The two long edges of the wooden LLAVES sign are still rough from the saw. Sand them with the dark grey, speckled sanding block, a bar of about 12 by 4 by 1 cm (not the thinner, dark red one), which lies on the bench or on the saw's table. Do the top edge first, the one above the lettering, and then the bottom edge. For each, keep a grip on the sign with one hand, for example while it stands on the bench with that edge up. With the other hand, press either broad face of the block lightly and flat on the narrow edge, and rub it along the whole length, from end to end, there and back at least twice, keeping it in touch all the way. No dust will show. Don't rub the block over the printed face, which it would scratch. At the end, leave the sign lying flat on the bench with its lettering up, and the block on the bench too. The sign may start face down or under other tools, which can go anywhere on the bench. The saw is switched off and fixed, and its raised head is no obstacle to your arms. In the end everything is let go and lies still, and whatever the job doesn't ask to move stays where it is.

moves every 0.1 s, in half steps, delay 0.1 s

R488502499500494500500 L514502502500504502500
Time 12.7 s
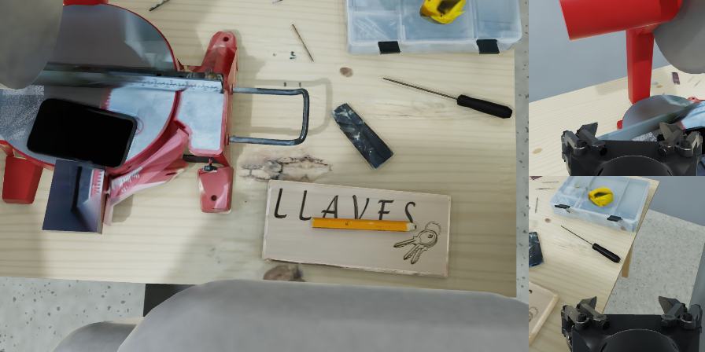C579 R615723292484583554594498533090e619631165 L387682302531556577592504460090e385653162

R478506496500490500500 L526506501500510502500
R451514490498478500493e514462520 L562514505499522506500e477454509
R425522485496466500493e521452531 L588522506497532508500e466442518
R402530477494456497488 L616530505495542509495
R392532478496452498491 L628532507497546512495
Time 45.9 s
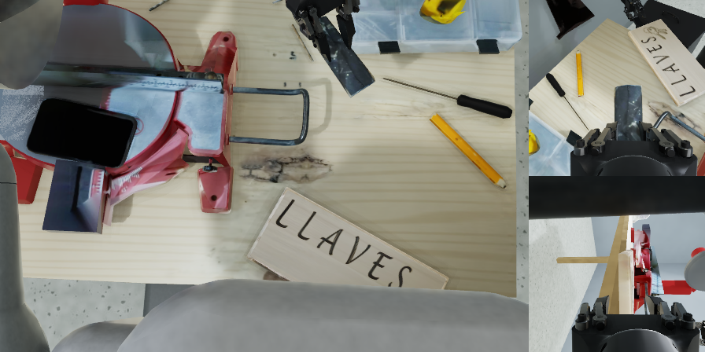C579 R564757244414507550494400504052e633663215 L525712331529587459417501444031e437620309

R455504527509498511489
R461504526505502509492
R466502518502500504491
R470500519502500502494
R480496516502500502495
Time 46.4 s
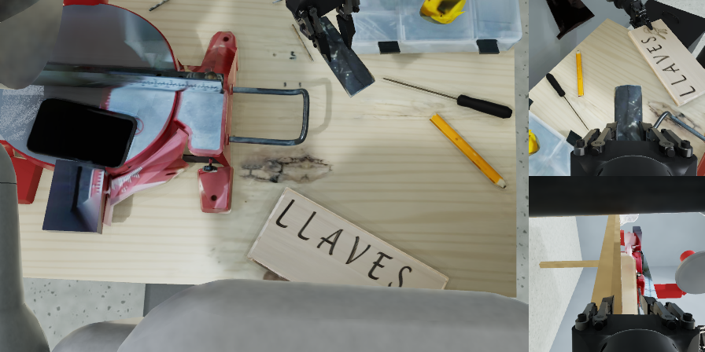C579 R555758249413500549500400501038e630670211 L525712331529587459417501444031e437620309

R487498511
R493500507500500500463
R496498504500500500464
R498498504500500500476
R500500502500500500481
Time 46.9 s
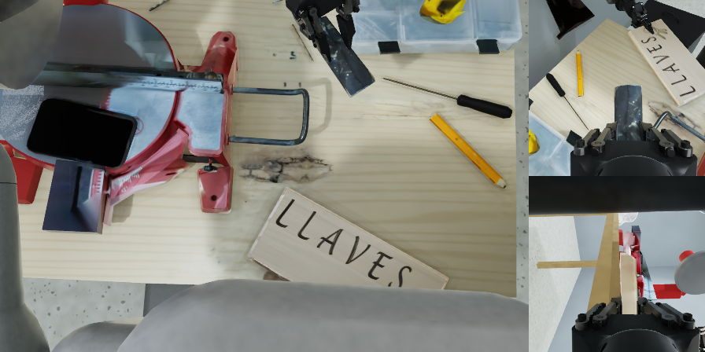C579 R554758250413499549501400501019e630669212 L525712331529587459417501444031e437620309

R500500502500500500481
R500500502500500500481
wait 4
R500494502
R500486502500502498490
R502470504503504494490
R504458502505508493490
R509452507514514487490
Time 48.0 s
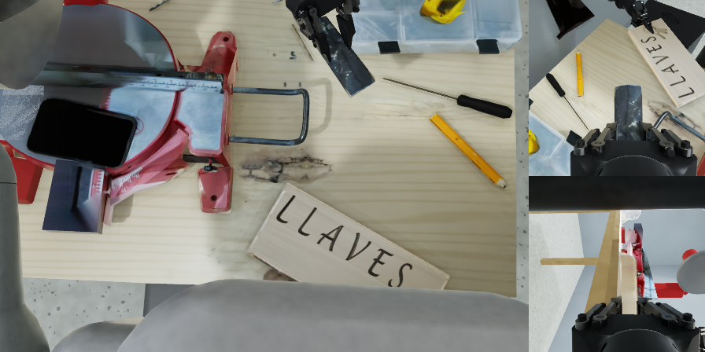C579 R554755251414503552496400499019e632665212 L525712331529587459417501444031e437620309

R513456512522520484490
R514464518529524479490
R514472520533526476490
R512472521533528472490
R507472523534526470490
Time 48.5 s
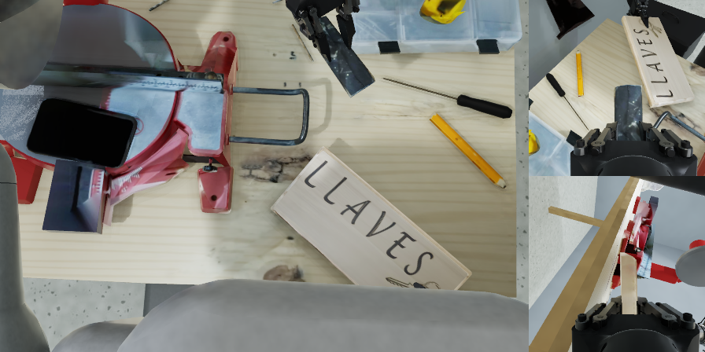C579 R558748257430505571471407477019e634658207 L525712331529587459417501444031e437620309

R501468524530524465490e479472365
R501466526526526463490
R506456533526530451490e414456251
R520446540528534435490e392444248
R531438548529532423490e385432274
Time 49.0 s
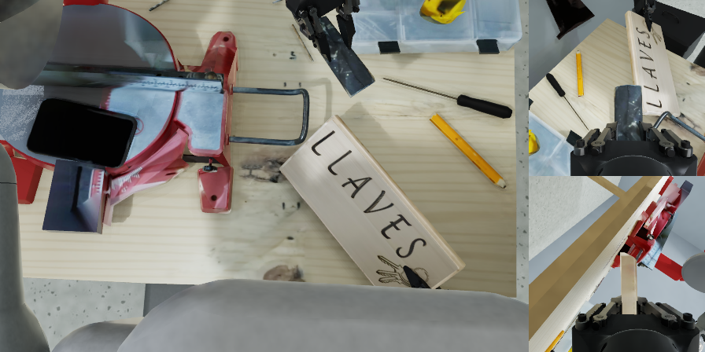C579 R552743264440506580447422466019e626655184 L525712331529587459417501444031e437620309

R537434550528528417490e388430316
R523438547525520424490e408446373
R503450543522512434490e420470410
R488468535518504448490
R478478530516498451490
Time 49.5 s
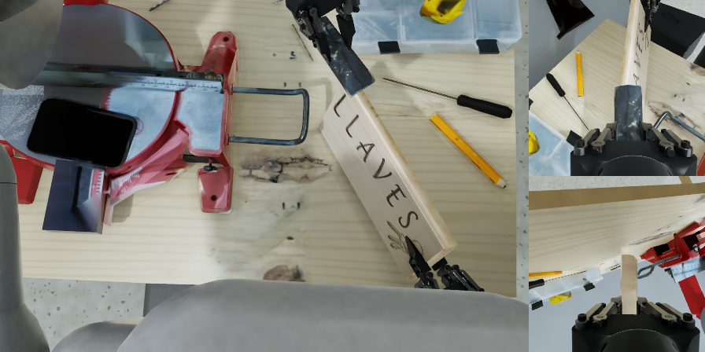C579 R552733274457521588411475462019e607648154 L525712331529587459417501444031e437620309

R484502520512498461490e427530453
R491520511511498471490e428542460
R504544500508502485490 L503512492
R509562489503502494490 L508522485
R508562485 L509544473
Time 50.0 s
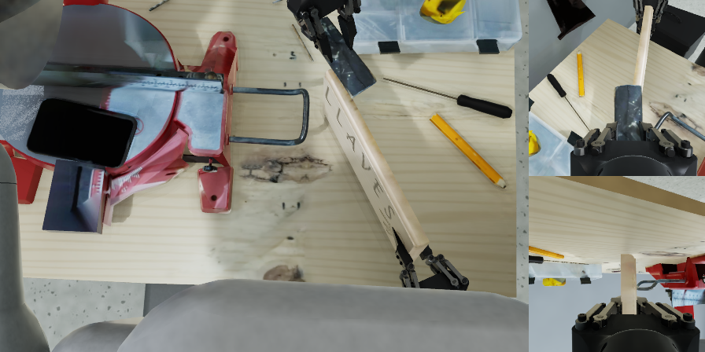C579 R550740275460523589409499459019e594655146 L526714330529587459418501443031e437621309

R505550489 L512558467
R503530494e476524495 L508558469
R500516496e473518491 L505550476
R500506498 L501532488
R500504498 L499518494e500526502
